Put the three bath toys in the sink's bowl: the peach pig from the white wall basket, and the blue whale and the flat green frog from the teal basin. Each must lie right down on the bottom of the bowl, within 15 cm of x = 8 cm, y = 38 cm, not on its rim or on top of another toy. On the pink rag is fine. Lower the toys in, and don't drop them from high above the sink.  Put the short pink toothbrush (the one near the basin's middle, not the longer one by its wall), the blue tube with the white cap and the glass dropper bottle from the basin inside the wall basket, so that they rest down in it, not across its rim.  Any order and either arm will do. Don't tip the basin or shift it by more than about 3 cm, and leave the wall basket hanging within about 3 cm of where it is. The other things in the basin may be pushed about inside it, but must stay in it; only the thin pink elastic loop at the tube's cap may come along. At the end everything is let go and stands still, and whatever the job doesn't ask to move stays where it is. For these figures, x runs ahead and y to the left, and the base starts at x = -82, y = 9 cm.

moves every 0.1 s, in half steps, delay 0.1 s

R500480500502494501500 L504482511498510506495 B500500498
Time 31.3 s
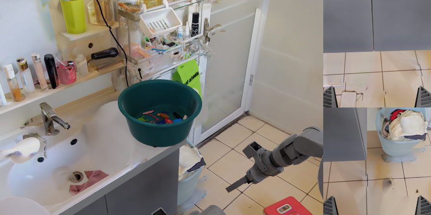C535 R576748472466586537576502565119e647642376 L490747399468587538577500564119e558642302 E500536

R501458498503490503495 L506462524497520513495
R504444495503486503490 L509438536496534523488
R505440491503484503492 L509422542493546530492
R504436493503482503492 L510410547492554535486
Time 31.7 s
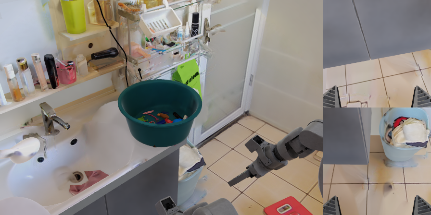C535 R577737474461584537570502571108e652642377 L494736408466583543588513545105e552641299 E500536

R503436490503482503495 L504406548490556539491
R504436493506482502492 L501402551492556540486
R504436493506482502495 L500402552492558540491
R503436490503482503491 L499400554489558541486
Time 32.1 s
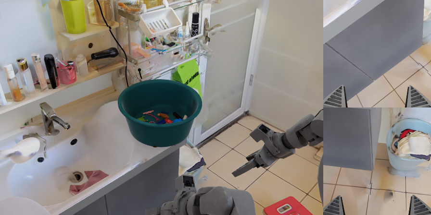C535 R577724473455582535561500579097e662642380 L498718419465577553592538506085e536635295 E500536

R506436492503482503495 L496398554491558542492
R508436499504482501492 L493390557491556542488
R507436498504482501495 L498388558488556542492
R507434498505482504491 L498378564485554542488
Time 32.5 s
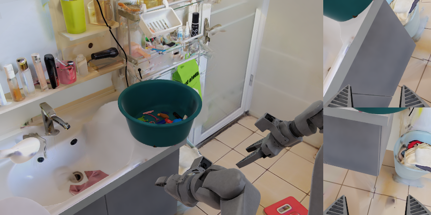C535 R576710473449580531551499586085e670640385 L504700429469573561573559466068e514623302 E500536

R508434496505484504494 L494368569484552544493
R508436496506484502492 L492354574481550544491
R507436495504482501495 L492346580481548544495e425400617
R507436495503482503492 L499336585480548546494e442392627
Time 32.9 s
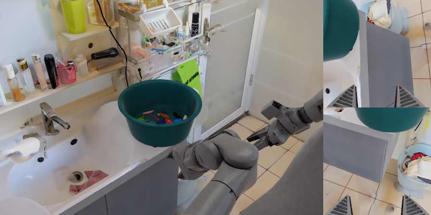C535 R577697472443578528541497591073e678637390 L508679440471575559537566434055e496604322 E500536

R505434497505482504495 L524348580473550545500
R504434495506482502492 L522344582471546546500
R504434495506482502494 L527344583471544546500
R504434495503482503491 L522330579466542552500e559180678
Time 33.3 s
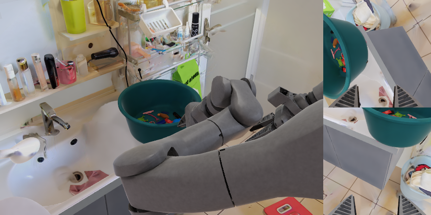C535 R578683473438575523530495595062e684634398 L517661449471581551500553415052e492576348 E500536

R504436495503482503495 L521308583461546561500e611174657
R503436497506484502492 L525298584456548568500e661188626
R501438496506484502495e530470539 L534298584455548569500e701224591
R500456494503488503500e524474531 L544306582459548564500e722280554
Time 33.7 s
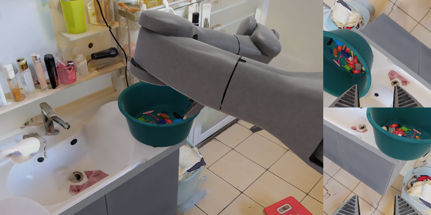C535 R578670472434573518519493598050e689630404 L522635460456582536464520409052e511534369 E500536

R501476498503492500500 L549328575463544556500
R501490496 L542370559469534542500
R500494497 L537396547475528536500
L524430531482518524500e616474499
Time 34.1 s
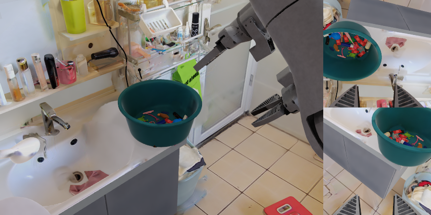C535 R578667472434573517516491598050e691627407 L530609471440574530441485420052e544509375 E500536

L517452520490512515500e579488496
L508474512496506507500
L503490505
hold
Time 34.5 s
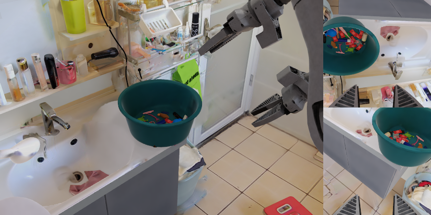C535 R578667472434573517516492598050e691627408 L532603474437571530439478424052e556507375 E500536

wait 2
B505498500
B509496499
B513494499
B517493499
B519491499
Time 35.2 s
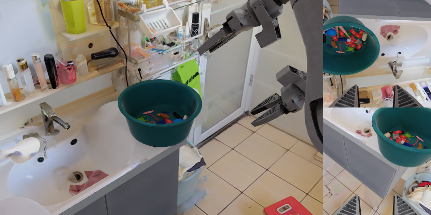C535 R578667474434573517516492598050e691627409 L532603475437571530439478424052e556507377 E500536

B520491499
B521490499
B521490499
B521490499
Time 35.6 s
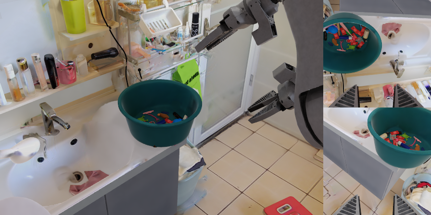C535 R576667478434573517516492598050e689627414 L530603480437571530439478424052e554507381 E500536

B520490499
B520490499
B520490499
B520490499
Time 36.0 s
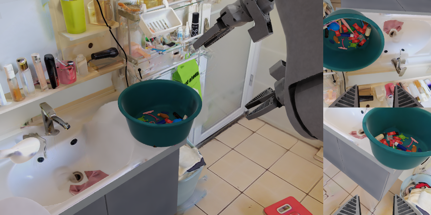C535 R575667483434573517516492598050e688627418 L529603485437571530438478424052e553507386 E500536

B521490499
B521490499
B521489499
B521489498
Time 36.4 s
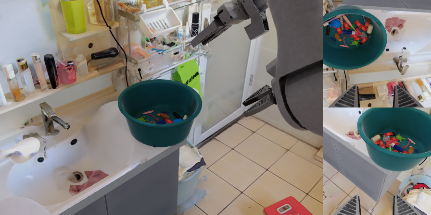C535 R574667488434573517516492598050e686627423 L528603490437571530438478425052e552507391 E500536

B520489499
B520490499
B520490499
B520490499
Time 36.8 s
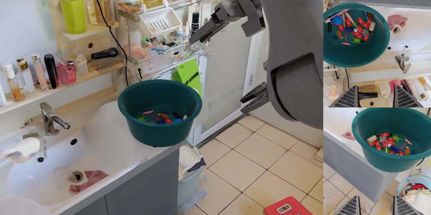C535 R573667493434573517517492598050e685627428 L527603495437571531438478425052e550507396 E500536

B520490499
B521490499
B521490498
B521490498
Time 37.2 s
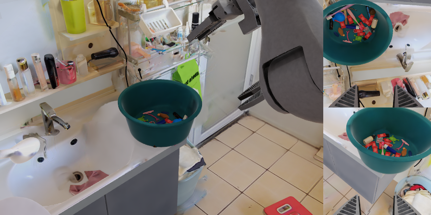C535 R572667498434573517517492598050e684627432 L526603500437571531438478425052e549507401 E500536

B521490499
B520490499
B520490499
B520490499
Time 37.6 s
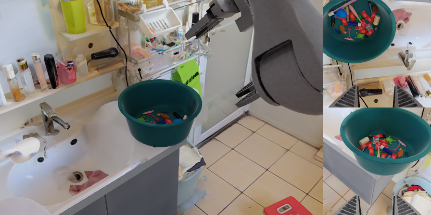C535 R570667503434573518517492598050e682627437 L524603505437571531438478425052e547507406 E500536

B520490499
B521490499
B521489499
B521489499
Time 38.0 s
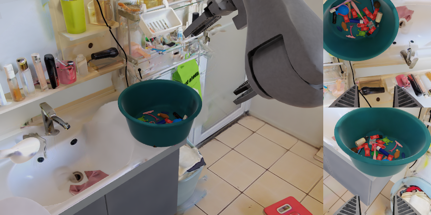C535 R569667507434573518517492598050e681627442 L523603510437571531438478425052e546507411 E500536

B521489498
B520490498
B520490499
B520490499
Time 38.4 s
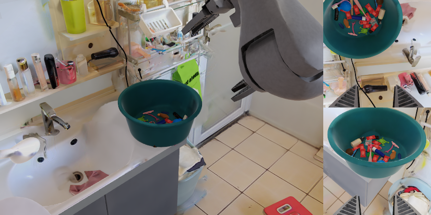C535 R568667512434573518517492598050e680627447 L522603515437571531438478425052e545507416 E500536

B520490499
B521490499
B521490499
B521490499
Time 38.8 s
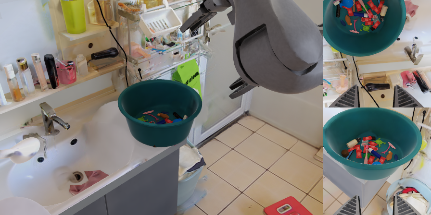C535 R567667517434573518518492598050e679627451 L521603520437571531437478425052e543507421 E500536

B521490499
B520490499
B520490499
B520490499
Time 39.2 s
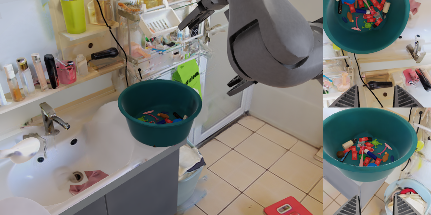C535 R566667522434573518518492598050e677627456 L520603525437571531437478425052e542507426 E500536

B520490499
B521490499
B521490499
B521489498
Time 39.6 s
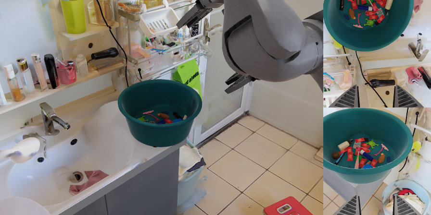C535 R564667527434573518518492598050e676627461 L518603529437571531437478425052e541507430 E500536

B521489498
B520489499
B520490499
B520490499
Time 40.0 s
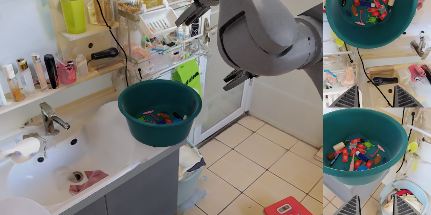C535 R563667532434573518518492598050e675627465 L517603535438571531437478426052e540507436 E500536

B520490499
B521490499
B521490499
B521490498
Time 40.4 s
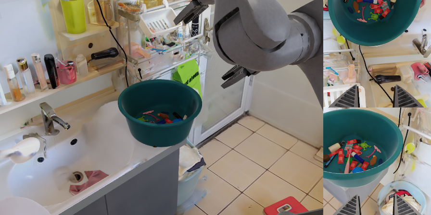C535 R562667537434573518518492598050e674627470 L516603540438571532437478426052e538507440 E500536

B521490498
B520490499
B520490499
B520490499
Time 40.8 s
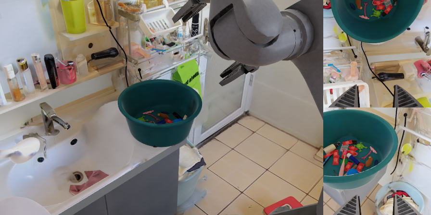C535 R561667542434573519518492598050e672627475 L515603545438571532437478426052e537507445 E500536

B520490499
B521490499
B521490499
B521490499
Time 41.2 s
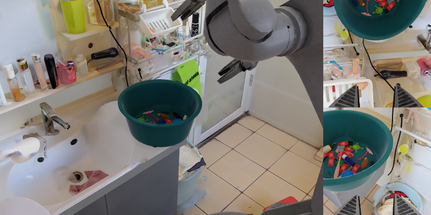C535 R560667547434573519519492598050e671627479 L514603549438571532437478426052e536507450 E500536

B521490499
B520489499
B520489498
B520489498
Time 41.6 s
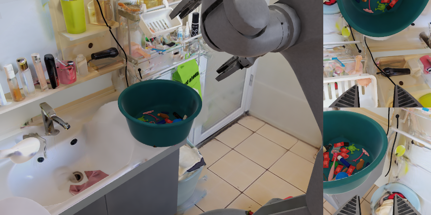C535 R559667552434573519519492598050e670627484 L513603555438571532437478426052e534507455 E500536

B520490499
B521490499
B521490499
B521490499
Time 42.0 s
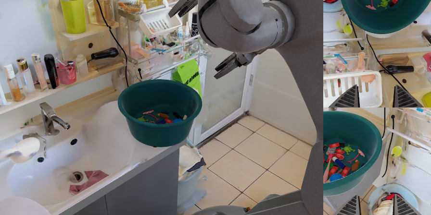C535 R558667556434573519519492598050e669627489 L512603559438571532436478426052e533507460 E500536

B521490499
B520490499
B520490499
B520490499
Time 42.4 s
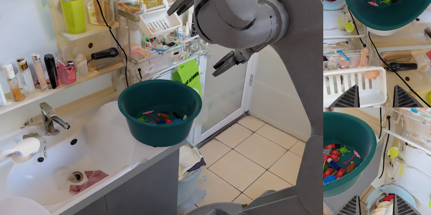C535 R557667561434573519519492598050e667627493 L511603564438571532436478426052e532507465 E500536

B520490498
B521490498
B521490499
B521490499
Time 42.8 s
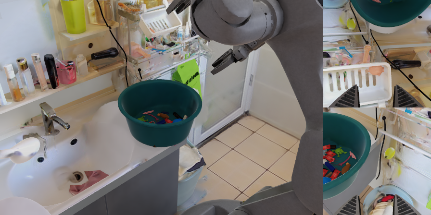C535 R556667566434573519519492598050e666627498 L510603569438571532436478426052e531507470 E500536

B521490499
B516492499
B511494499
B507495499
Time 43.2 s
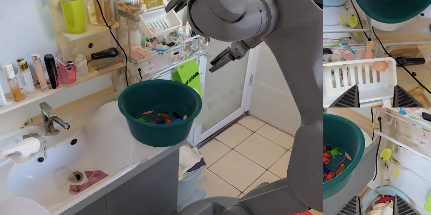C535 R555667571434573519519492598050e665627502 L509603574438571532436478426052e529507474 E500536

B504497500
hold
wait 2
L488522506
L473544512500498500500
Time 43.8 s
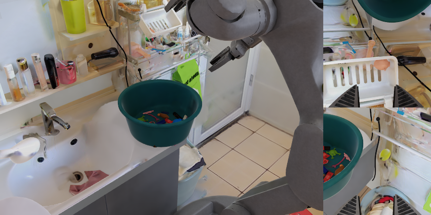C535 R554667571434573519520492598050e665627503 L508604575438571532436478426052e529509476 E500536

L458574521
L451590527500496500500e504548537
L450588525e506550535
L461574523
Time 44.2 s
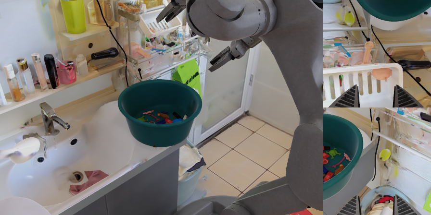C535 R554667571434573519520492598050e665627503 L497619579437571531438477425052e528515481 E500536

L465558518
L469546517
L477534513
L484528510
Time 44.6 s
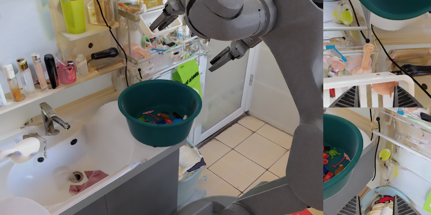C535 R554667571434573519520492598050e665627503 L491628583437571531438477425052e527521485 E500536

L499518514
L512510517
L518506519
L521506519
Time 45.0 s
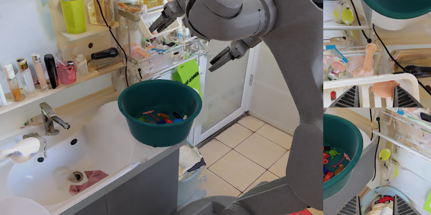C535 R554667571434573519519492598050e665627503 L491630585436571530439477424052e527525487 E500536

L524506521e503528512
L524508521e503530512
L516512512
L512508507
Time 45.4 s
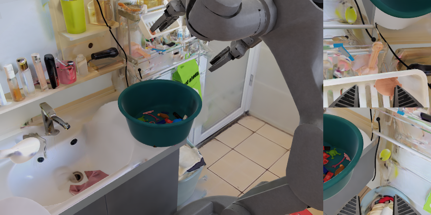C535 R554667571434573519519492598050e665627503 L493630588436571530439477424053e528528488 E500536

L512498491
L513488480
L501482470
L488478467
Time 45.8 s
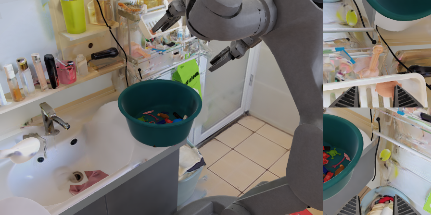C535 R554667571434573519519492598050e665627503 L495629585437571531438477425052e528525487 E500536

L490486480
L497492495
hold
hold
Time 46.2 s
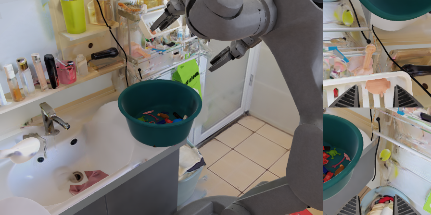C535 R554667571434573519519492598050e665627503 L494627582437571531438477425052e526522486 E500536

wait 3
L489514507501496498500
L476526514
L473532515
L479530511
L488520506
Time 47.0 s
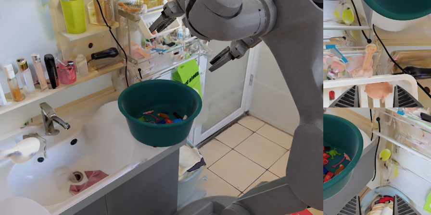C535 R554667571434573519519492598050e665627503 L489631585437572530439479423052e525525487 E500536

L496510502
L498502499500500500495
L494500498499500502495
L494500498499500502492
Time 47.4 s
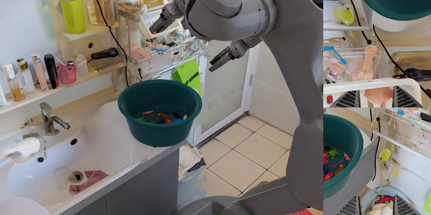C535 R554667571434573519519492598050e665627503 L489632585437572530439478424047e524526488 E500536

L497500498500500500492
L498500499500500500492
L498500499500500500492
L508482499500500500492
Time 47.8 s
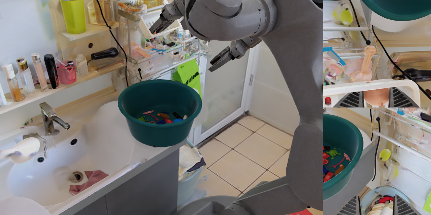C535 R554667571434573519519492598050e665627503 L489633584437572530439478424035e525525487 E500536

L521466496500500500492
L535448487500500500495
L543440481500500500495
L540440481500500500506
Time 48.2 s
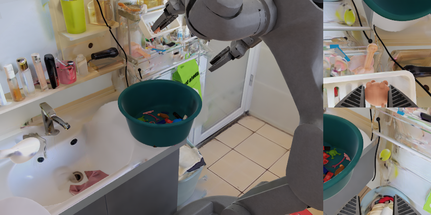C535 R554667571434573519519492598050e665627503 L495624583438572530438479424034e526521485 E500536

L534446483
L517470488
L505490494
L498500496
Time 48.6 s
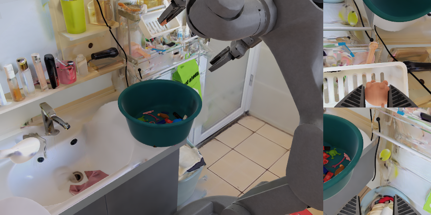C535 R554667571434573519519492598050e665627503 L500618581438572531438479424034e528517482 E500536

L498500496
L498500496
L498500496
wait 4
L510488475
L518476451
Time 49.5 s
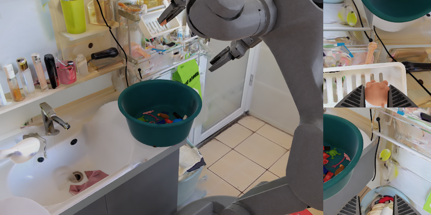C535 R554667571434573519519492598050e665627503 L500617579438572530439478424034e528514480 E500536

L511468417504494498500
L501468392508486496500e503420431
L462500389520472488500e487432436
L424526402531460483500
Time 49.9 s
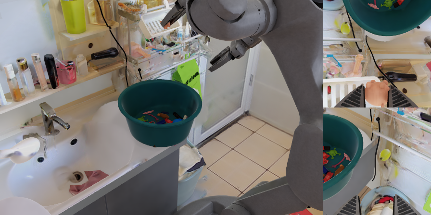C535 R554667571434573519519492598050e665627503 L501615559438574528446486417034e524504472 E500536

L404548405534450479500
Re510490503 L406558409534448476500
Re512490504 L407562412534448476500
R503502502 L410564411533446475500
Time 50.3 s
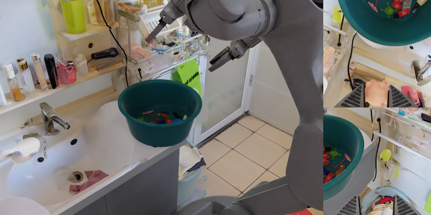C535 R554666571434573519519492598050e665626504 L482625541441577525478514403034e507503465 E500536

L412566411534446473500
L415566413534446473500
L414570409532446472500e381554435
L413564414534446473500
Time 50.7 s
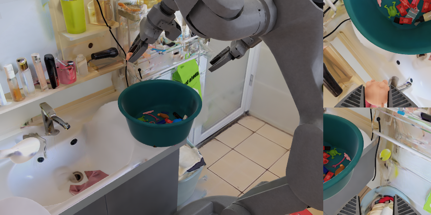C535 R554667571434573519519492598050e666626504 L465637524447582522518536408034e482512456 E500536

L410562414537444473500e397554391
Re512488504 L403566406538440471500e393574360
Re513488505 L406576406538440471500e407584340
L412578411537444473500
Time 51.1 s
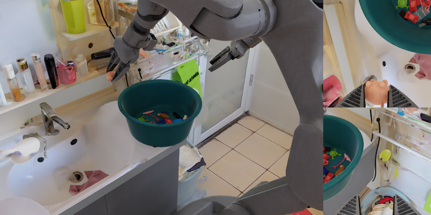C535 R555667571434573519519492598050e667625504 L446649507452585523555549433034e465524434 E500536

L419586419534450473500
L420588427531452476500
R484504482497500495500 L427598435527456478500e498578392
R467506464494502488500 L427606440524460483500e506570421
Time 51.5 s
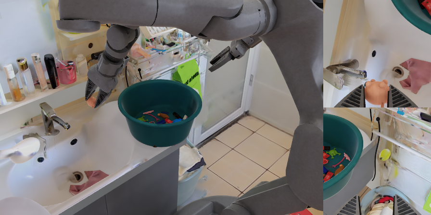C535 R554668570436574519520492598050e666624507 L431669490459588525580548465034e458541409 E500536

R446502440493502477493 L432608457521468489500
R453492463498502486493e488432633 L461572475511482493500
R446504445495502473500e442422671 L469584468506482492500
R425512411491504460496e381406709 L461612475508482493500
